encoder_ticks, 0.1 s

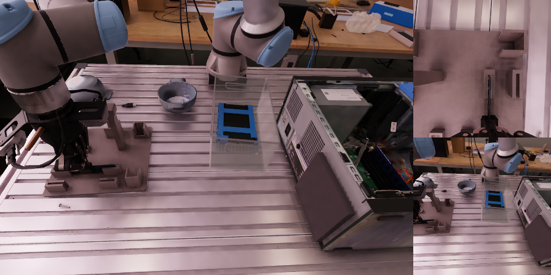R joints 36 -67 109 -132 -88 32, 447 -370 34, 0 0 -100, 100 6 0, 2. Camera 760 -126 466, -68 6 -73, 4 100 5
2460,1289,3283,541,1052,2408,2

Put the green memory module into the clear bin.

2460,1278,3279,556,1052,2409,0
